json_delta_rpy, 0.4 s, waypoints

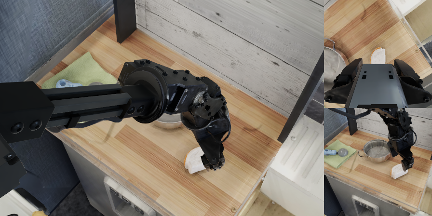R 283 -68 67, 20 -11 -97, -58 -81 -3, 50. Camera 39 -176 592, 41 31 -86, 61 -79 0

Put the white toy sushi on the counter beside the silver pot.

{"arm": {"position": {"x": -2.6, "y": 1.7, "z": -40.1}, "rotation": {"roll": -0.3, "pitch": 1.1, "yaw": 0.8}, "grip": 0.99}}
